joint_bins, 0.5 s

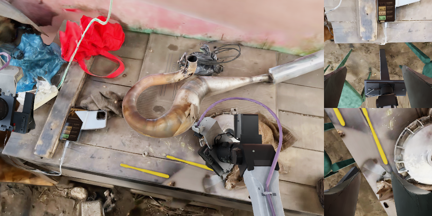R joints 12 93 83 -58 -27 -46, 332 -184 163, 23 51 -83, 90 -44 -3, 48. L joints 12 86 110 -86 4 10, 279 361 297, 46 2 -89, 2 -100 -1, 87. Camera 62 -86 1006, 43 9 -90, 21 -98 0

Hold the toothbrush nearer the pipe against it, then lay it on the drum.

139 162 125 145 111 81 116 128 128 128 128 128 128 255
